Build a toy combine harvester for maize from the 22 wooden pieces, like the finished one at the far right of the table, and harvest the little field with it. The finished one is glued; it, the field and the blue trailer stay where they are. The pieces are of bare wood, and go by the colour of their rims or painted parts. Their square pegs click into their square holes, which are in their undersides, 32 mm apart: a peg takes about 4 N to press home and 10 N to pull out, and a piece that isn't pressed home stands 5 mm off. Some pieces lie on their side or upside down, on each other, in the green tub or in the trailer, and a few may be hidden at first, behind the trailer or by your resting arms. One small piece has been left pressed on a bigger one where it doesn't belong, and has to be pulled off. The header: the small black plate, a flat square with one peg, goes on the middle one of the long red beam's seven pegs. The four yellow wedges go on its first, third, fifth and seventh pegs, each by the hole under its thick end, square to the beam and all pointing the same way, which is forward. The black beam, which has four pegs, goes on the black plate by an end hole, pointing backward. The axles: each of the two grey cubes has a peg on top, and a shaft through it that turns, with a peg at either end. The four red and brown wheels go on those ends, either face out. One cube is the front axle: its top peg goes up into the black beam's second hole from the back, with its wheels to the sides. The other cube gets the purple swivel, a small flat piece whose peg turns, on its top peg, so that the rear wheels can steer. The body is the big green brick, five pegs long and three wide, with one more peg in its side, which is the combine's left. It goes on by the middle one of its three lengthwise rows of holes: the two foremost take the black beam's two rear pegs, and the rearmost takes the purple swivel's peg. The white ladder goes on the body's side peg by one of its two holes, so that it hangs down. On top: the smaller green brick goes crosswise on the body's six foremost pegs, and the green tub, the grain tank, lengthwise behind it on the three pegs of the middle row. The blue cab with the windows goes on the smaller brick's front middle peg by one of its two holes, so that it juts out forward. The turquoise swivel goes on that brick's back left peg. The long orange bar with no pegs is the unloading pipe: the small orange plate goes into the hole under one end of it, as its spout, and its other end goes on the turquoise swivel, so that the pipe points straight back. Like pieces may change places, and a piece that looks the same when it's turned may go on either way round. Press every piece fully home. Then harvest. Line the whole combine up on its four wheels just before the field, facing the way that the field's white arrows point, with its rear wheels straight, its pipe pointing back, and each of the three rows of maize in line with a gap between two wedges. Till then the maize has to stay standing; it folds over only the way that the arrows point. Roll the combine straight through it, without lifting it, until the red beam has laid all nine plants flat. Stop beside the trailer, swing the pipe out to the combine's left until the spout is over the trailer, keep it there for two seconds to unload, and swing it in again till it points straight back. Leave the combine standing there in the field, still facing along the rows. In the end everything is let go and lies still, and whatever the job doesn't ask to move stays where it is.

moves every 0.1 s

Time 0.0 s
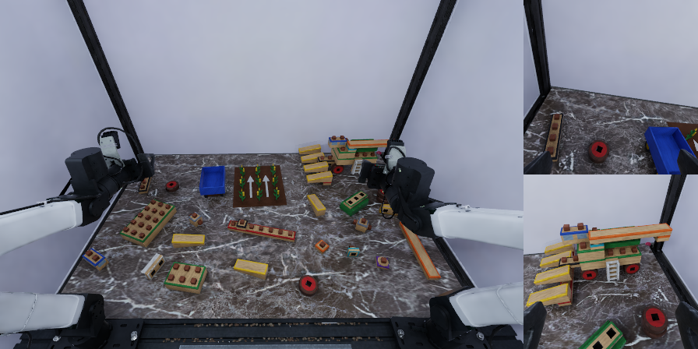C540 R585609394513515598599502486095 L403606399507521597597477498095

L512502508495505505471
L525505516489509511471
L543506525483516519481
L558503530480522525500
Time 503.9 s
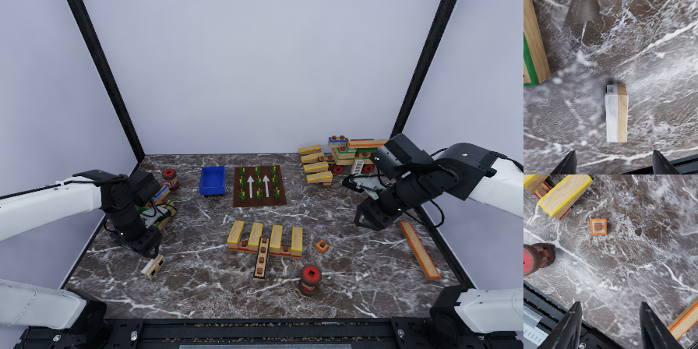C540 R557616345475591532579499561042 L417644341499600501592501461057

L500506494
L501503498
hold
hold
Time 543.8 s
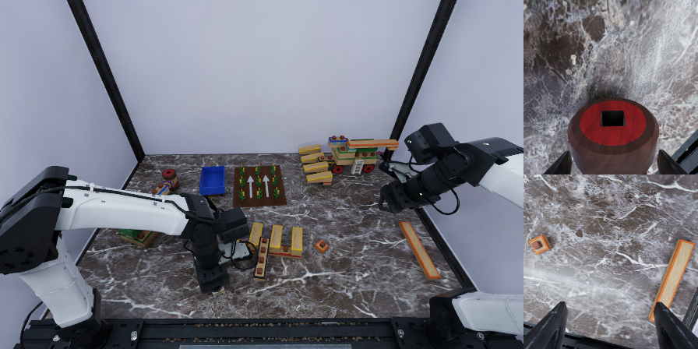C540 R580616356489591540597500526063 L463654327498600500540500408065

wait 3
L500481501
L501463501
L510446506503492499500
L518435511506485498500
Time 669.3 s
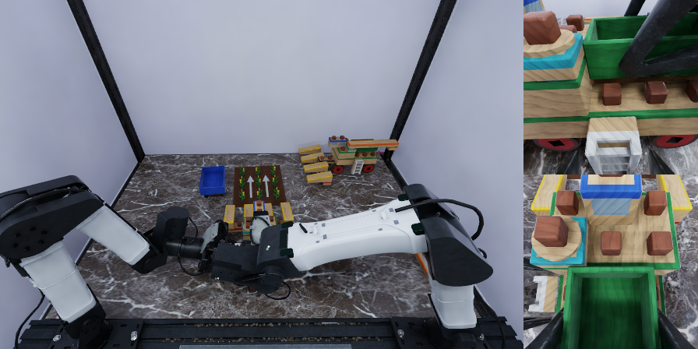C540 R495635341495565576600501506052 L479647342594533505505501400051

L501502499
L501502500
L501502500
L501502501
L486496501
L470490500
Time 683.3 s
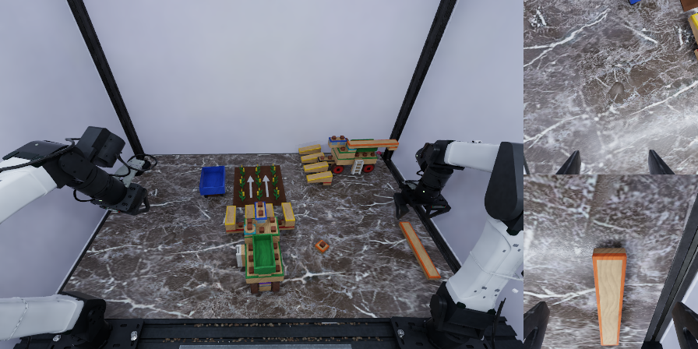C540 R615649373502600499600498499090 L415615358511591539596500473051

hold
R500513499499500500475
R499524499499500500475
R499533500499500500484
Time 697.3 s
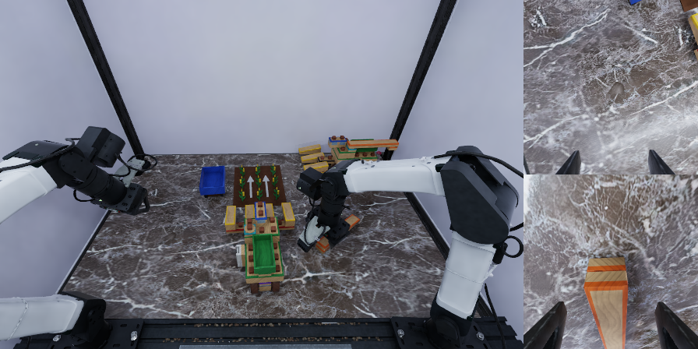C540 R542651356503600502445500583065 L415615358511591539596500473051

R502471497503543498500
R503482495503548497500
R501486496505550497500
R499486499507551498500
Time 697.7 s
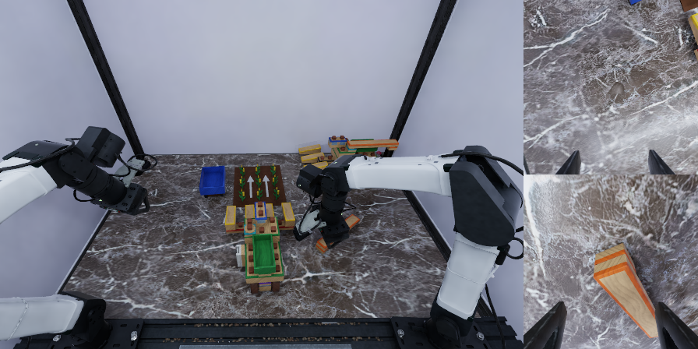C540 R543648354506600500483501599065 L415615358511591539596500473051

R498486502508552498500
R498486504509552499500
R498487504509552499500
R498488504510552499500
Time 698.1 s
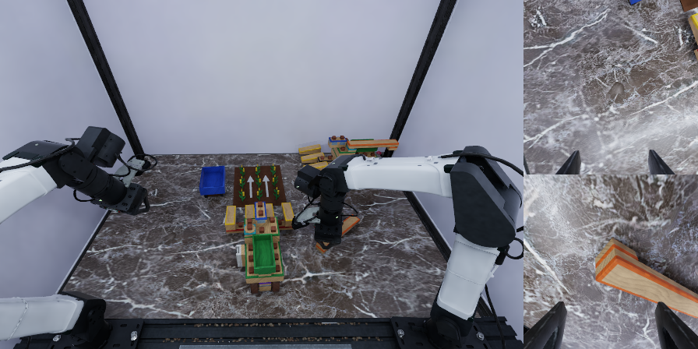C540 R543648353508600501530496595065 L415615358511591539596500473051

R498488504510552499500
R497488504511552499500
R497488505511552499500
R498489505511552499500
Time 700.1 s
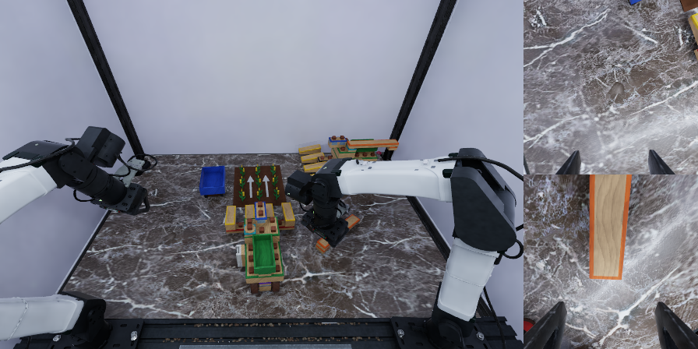C540 R540646352515598511567497426065 L415615358511591539596500473051

R503504507506507498500
R503501506505504497500
R504500506505503497500
R504499505505502496500
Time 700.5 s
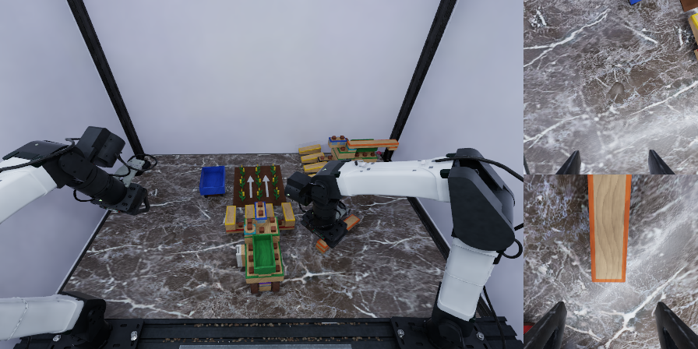C540 R540647353515598511564499423065 L415615358511591539596500473051

R505499505505502496500
R504499504504502497500
R502500502502501498500
hold
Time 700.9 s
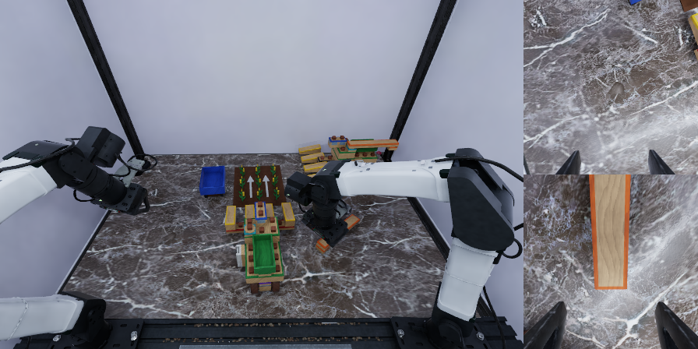C540 R541647354518597514563500422065 L415615358511591539596500473051

hold
hold
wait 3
R501505499
R502511499
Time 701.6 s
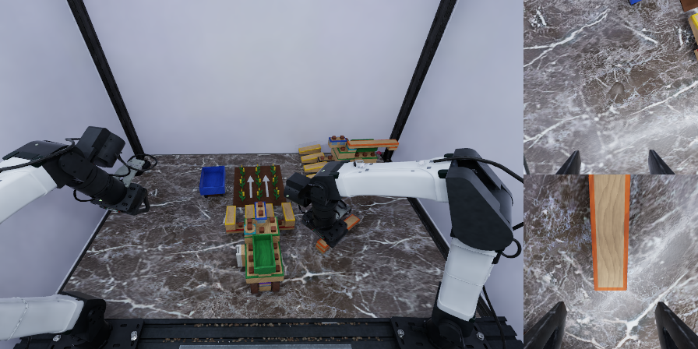C540 R541647354519597515563500422065 L415615358511591539596500473051

R503519500500499500500
R502524502
R501526506
R500526508
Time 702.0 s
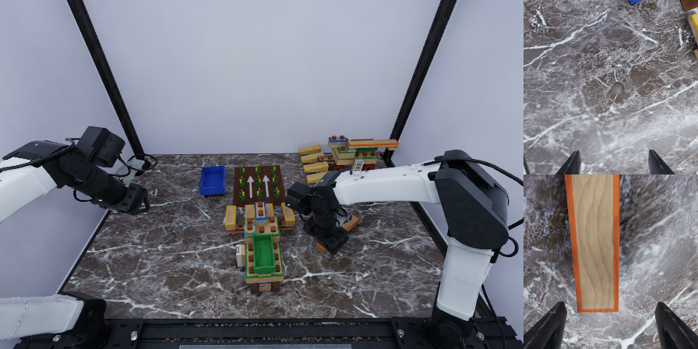C540 R543655352520597513563498422065 L415615358511591539596500473051

R499521510
R499517511
R499509510
R499505508
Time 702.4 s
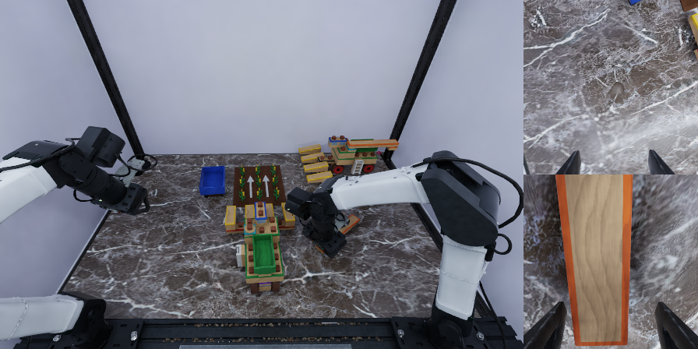C540 R543659354519597514562499422065 L415615358511591539596500473051

R500502506
R501501505
R502501504
R502501503
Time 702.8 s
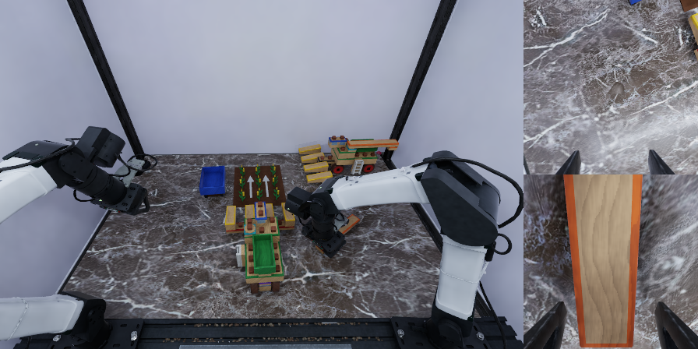C540 R542660354518597515563500422065 L415615358511591539596500473051

R502500503
R501500502
hold
hold
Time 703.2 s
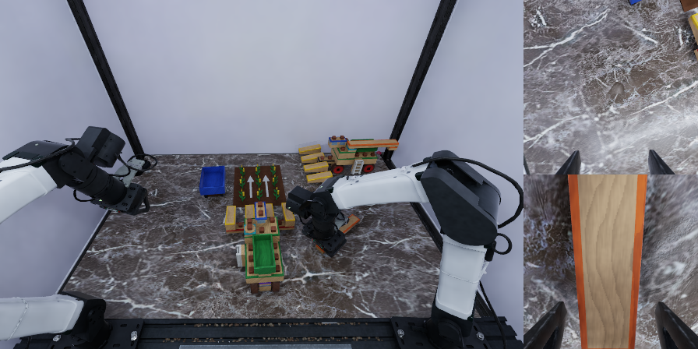C540 R543660355518597515564500423065 L415615358511591539596500473051

hold
hold
R500500500500500500460 L500500500500500500524
R500500500500500500460 L500500500500500500524
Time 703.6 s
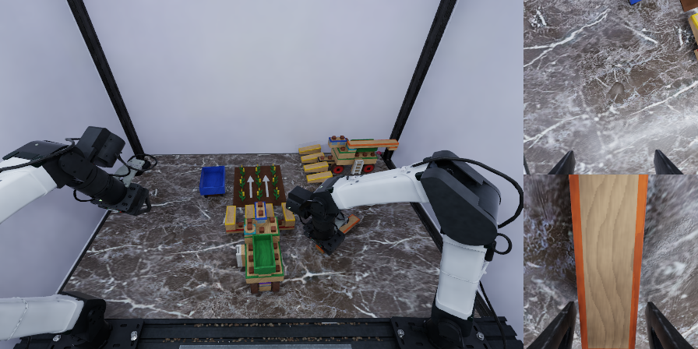C540 R543660355518597515564500423041 L415615358511591539596500473067

R500500500500500500460 L500500500500500500515
R500500500500500500469
R500500500500500500470
R500500500500500500470
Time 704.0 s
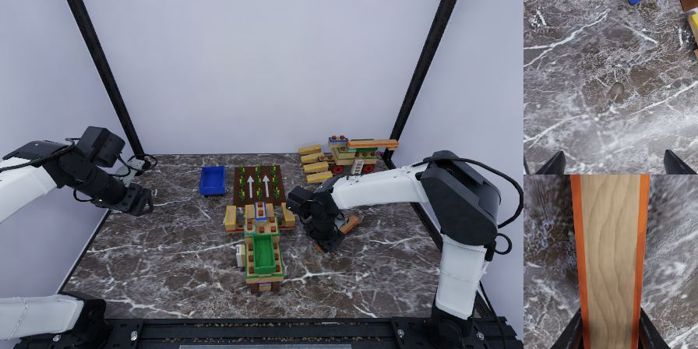C540 R543660355518597515564500423031 L415615358511591539596500473075

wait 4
R499483501
R497465502500499500490
R488442508502495500490
R477421515505491501490
R475409515507487500490
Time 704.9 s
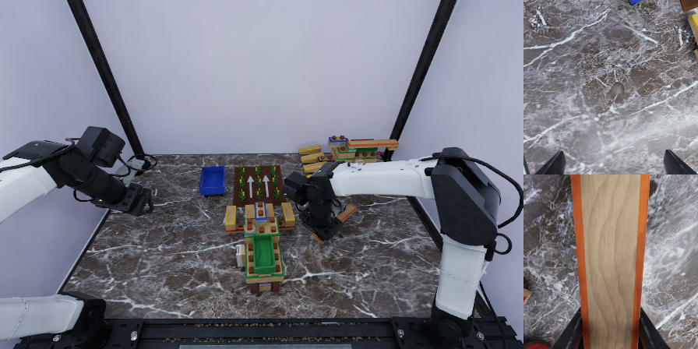C540 R538647360516597518566503425031 L415615358511591539596500473075

R481406509508485498490
R490409499507482494490 L504484504500497499500
R496411494507480492490 L508468508501494499500
R493429493509473487490 L519448514504486498500
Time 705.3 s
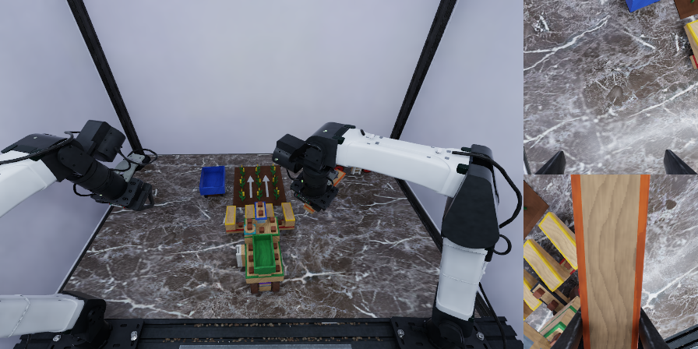C540 R530622363511595529576511435031 L416612359511591540597500474075

R488448493512466482490 L528438515506480498500
R480474493514461477490 L542449514508471494500
R473487496515459475490 L550462514510462490500
R467489500518459476490 L556475509512458484500
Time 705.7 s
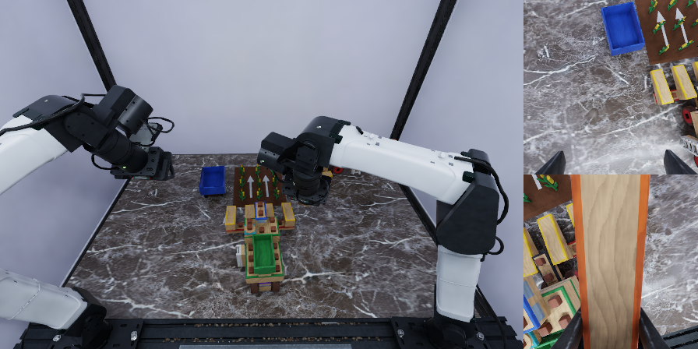C540 R525612360514589543594502466031 L432594365510586551599495488075

R463487502520460477490 L559477508516456479500
R458484501522461478490 L559473503519457474500
R455485498523462478490 L561468501523459469500
R454487494524463477490 L558468497522463466500
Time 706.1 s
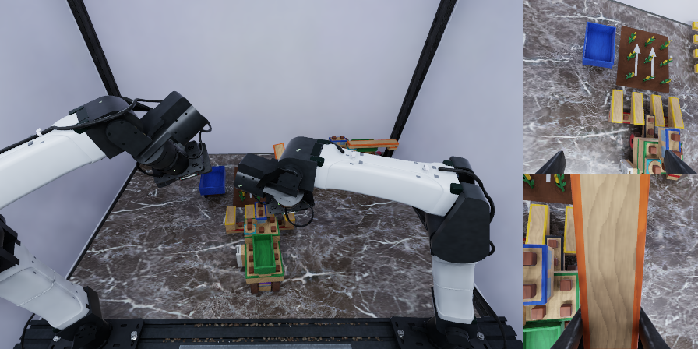C540 R512611357511577563597478509031 L458589362509576565594473519075

R454488491525465476490 L553470494521467465500
R459494490524470479490 L533482505516475473500
R462500490523474482490 L517492517512481481500
R470503492520481486490 L503495520508487489500
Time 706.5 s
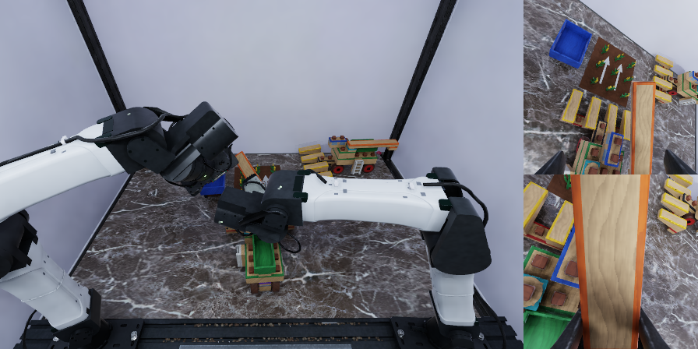C540 R502614352505563578582453533031 L471585361513564575580448531075

R473501494518485491490 L498499516505491495500
R479495497514491497490 L497500510504494499500
R486491500510495501490 L498502506503496500500
R490488502507498503490 L497503505502496501500
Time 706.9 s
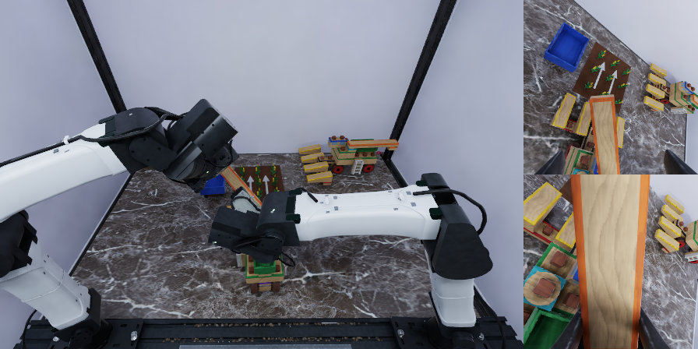C540 R498617351501556583573443537031 L471584363513562577576444532075

R493488502505499504490 L496503505502496502500
R494490501505500504490 L496503504502497502500
R495490500504500504490 L497502503
R496491500504500504490 L498501502
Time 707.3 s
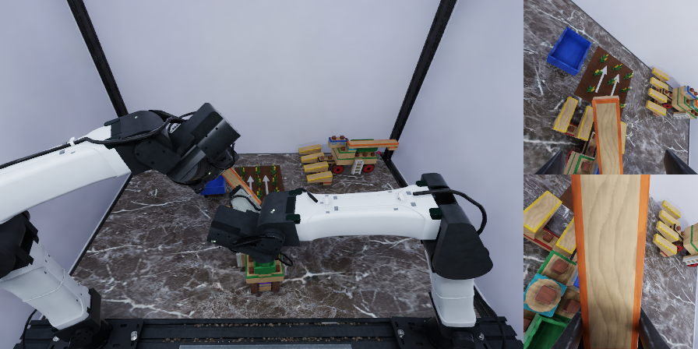C540 R496615352500553585574443536031 L470585364510561578576444533075

R497493499502500503490 L499499501
R498495499
R500496499
R500497499
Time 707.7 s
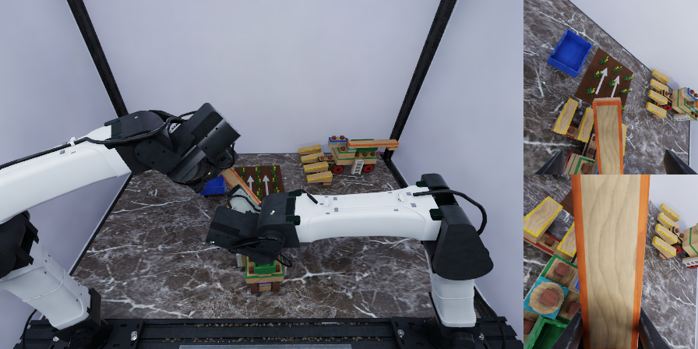C540 R496614351499551586575443535031 L470585364510561579576444534075

R500497500
R500497500
R500497500
R500497500
R500497500
R500497500
R500497500
R500497500
R500497500
R500497500
R500497500
R500497500
R500498500
R500498500
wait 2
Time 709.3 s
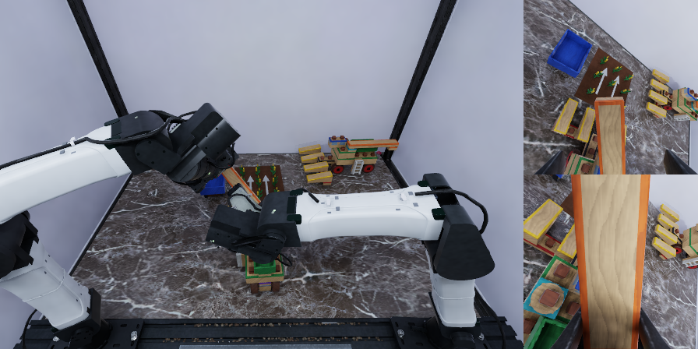C540 R496614351499551586575444535031 L470585364510561579576444534075

hold
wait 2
L499504504
L498508508
L498514514499500499500
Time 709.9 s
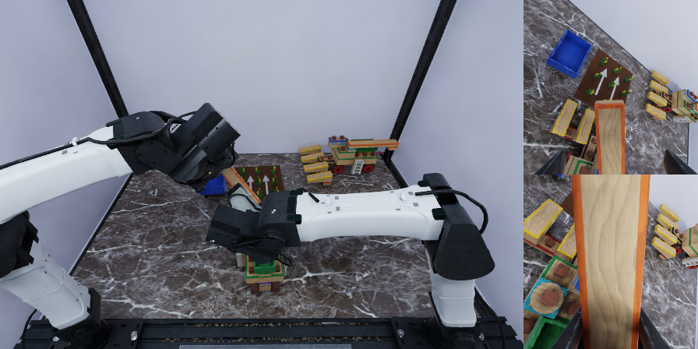C540 R496614351499551586575444535031 L470586365509560579575444534075

L499518518
L502517520
L504516521
L507514518
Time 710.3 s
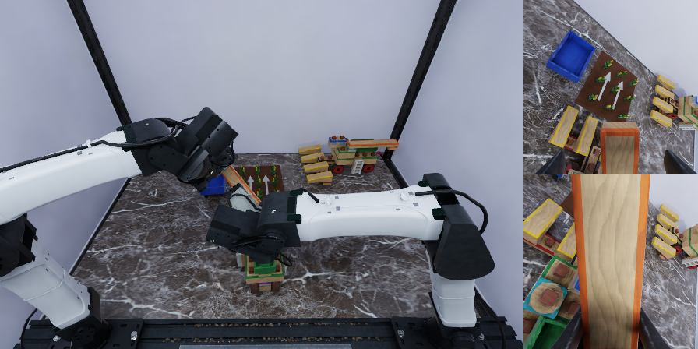C540 R496614351499551586575444535031 L468591372508561579574444536075

L508513516
L508510510
L507508505
L505506501
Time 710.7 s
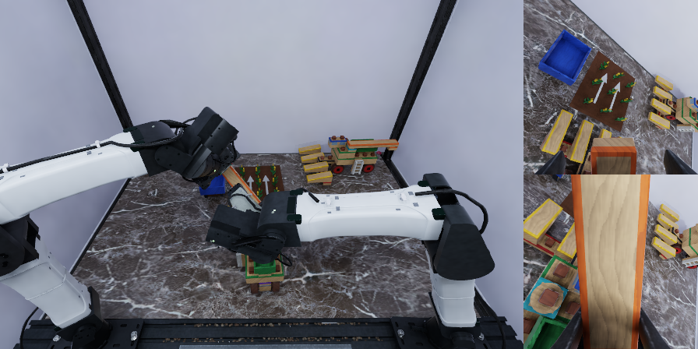C540 R496614351499551586575444535031 L470593376509561579574443535075

L503506500
L502506500
L502506499
L502506499
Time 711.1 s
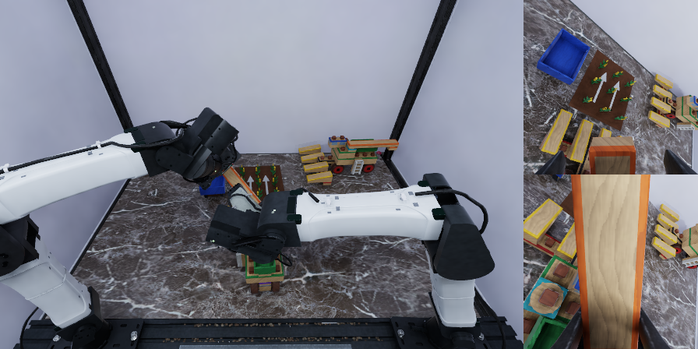C540 R496614351499551586575444535031 L470593376510561579575443534075

L501504500
L501503500
hold
hold
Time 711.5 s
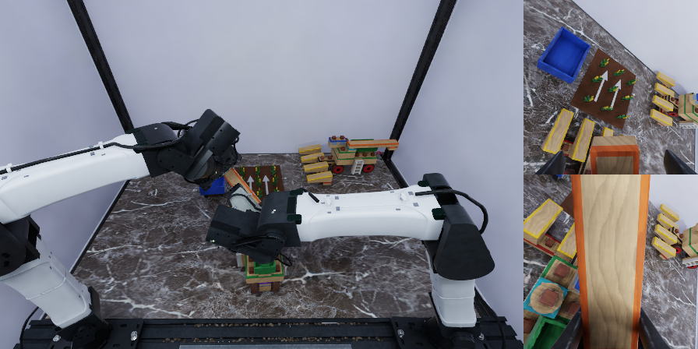C540 R496614351499551586575444535031 L470594376510561578576444534075

hold
hold
L499500500500499500460
L499500500500499500460
L499500500500499500460
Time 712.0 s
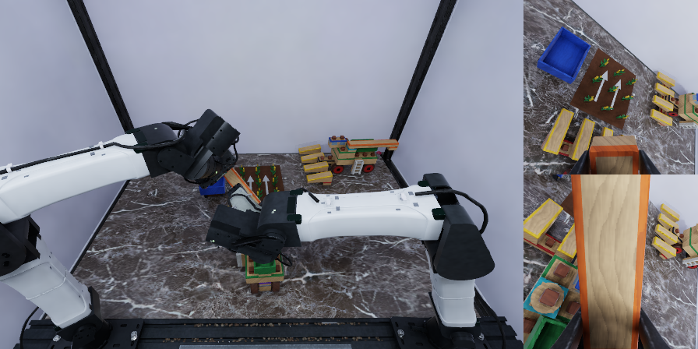C540 R496614351499552586575444535031 L471594376510561578576444534034

L499499500500499500464
L499499500500499500470
L499499500500499500470
L499499500500499500470
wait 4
R500500500501500500514
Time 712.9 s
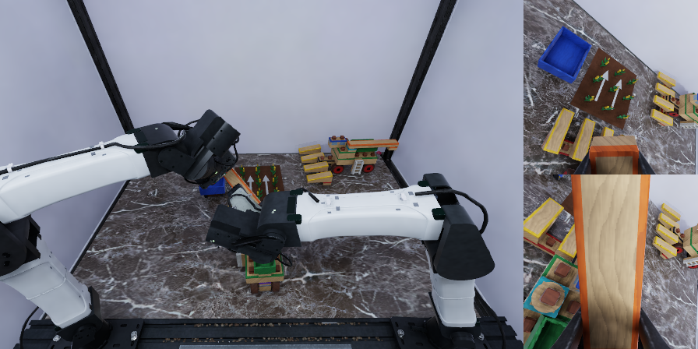C540 R496614351499552585575444535031 L470595376510562578575444534031

R500500500501500500513
R501500500501500500513
L500496500
L500493501
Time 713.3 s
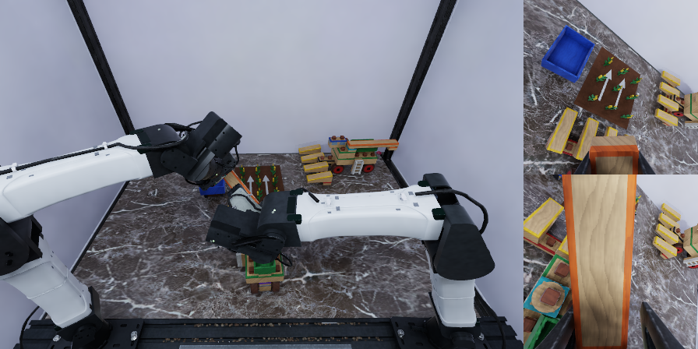C540 R496614351498552585575444535043 L470596375509563577576446535031

L500493501
R501491485 L500493501
R502482470 L501494500
R522480483495504497500 L501495500
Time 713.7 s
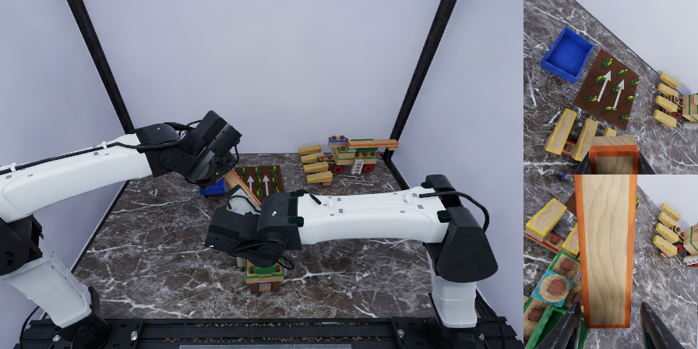C540 R495611347496552585576446536043 L470595376509562578576446535031

R542482505489508496500 L500496500
R566495532483513493500 L502498499499504503490
R578501545479514494500 L505499498498509507490
R582508540476512496500 L509502496496515513490
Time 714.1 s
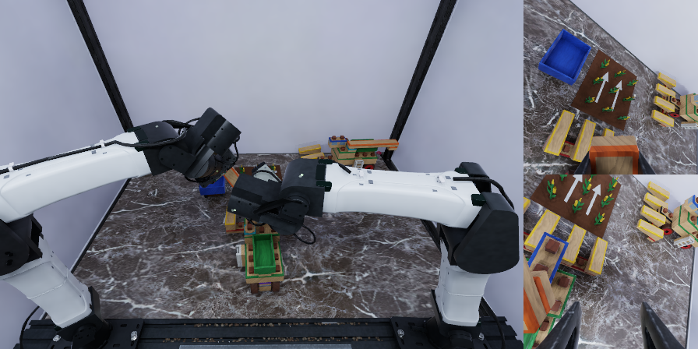C540 R509604355506559581581450531043 L470594376509562578576445534031

R579516529474508496500 L511508493493521519490
R575520518472505498500 L514517490489527525490
R573522512472503500500 L517523488487532529490
R574523503472502504500 L518526485485536532490
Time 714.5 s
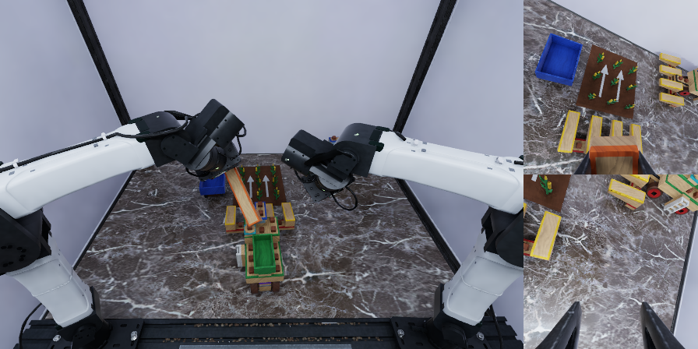C540 R540605366515575564588460526043 L474592375514567573591462518031

R574522497473501508500 L517527483485539533490
R571522487475499513500 L515526481485541532490
R567521481478498517500 L513526479484543532490
R554525474482496520500 L511526477484544530490
